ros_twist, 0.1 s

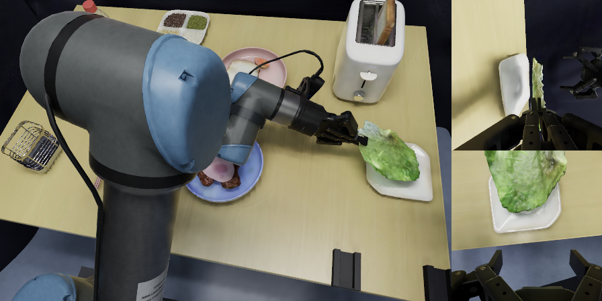R 441 -380 105, 2 20 -98, 99 -10 0, 87. L 456 -175 88, -10 -93 -35, -3 -35 94, 4. Camera 64 0 750, 43 17 -89, 19 -98 -9

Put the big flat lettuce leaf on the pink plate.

right_twist: {linear: {x: 0.000, y: 0.000, z: 0.000}, angular: {x: 0.00, y: 0.00, z: 0.00}}
right_gripper: {position: 0.087}
left_twist: {linear: {x: 0.003, y: 0.042, z: 0.024}, angular: {x: 0.00, y: 0.00, z: 0.00}}
left_gripper: {position: 0.000}
